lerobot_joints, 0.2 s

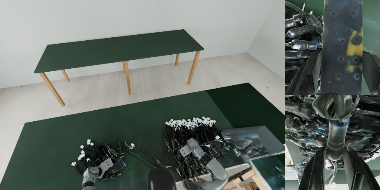R joints -87 -76 70 -1 -17 13 86, 320 -269 143, 18 -34 -92, 94 35 5, 20. L joints -24 120 -54 2 -71 -14 -55, 211 291 113, 29 -48 -82, -84 -54 2, 50. Camera -61 77 1102, 68 0 -73, -2 -100 -2
{"right_j1.pos": -86.8, "right_j2.pos": -76.0, "right_j3.pos": 70.3, "right_j4.pos": -1.0, "right_j5.pos": -16.7, "right_j6.pos": 13.3, "right_j7.pos": 86.3, "right_grip.pos": 24, "left_j1.pos": -24.2, "left_j2.pos": 120.2, "left_j3.pos": -54.2, "left_j4.pos": 2.3, "left_j5.pos": -71.1, "left_j6.pos": -13.7, "left_j7.pos": -55.4, "left_grip.pos": 61}

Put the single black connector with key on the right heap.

{"right_j1.pos": -85.8, "right_j2.pos": -72.6, "right_j3.pos": 73.0, "right_j4.pos": 5.5, "right_j5.pos": -17.2, "right_j6.pos": 20.2, "right_j7.pos": 84.3, "right_grip.pos": 0, "left_j1.pos": -24.2, "left_j2.pos": 120.2, "left_j3.pos": -54.2, "left_j4.pos": 2.3, "left_j5.pos": -71.1, "left_j6.pos": -13.7, "left_j7.pos": -55.4, "left_grip.pos": 9}
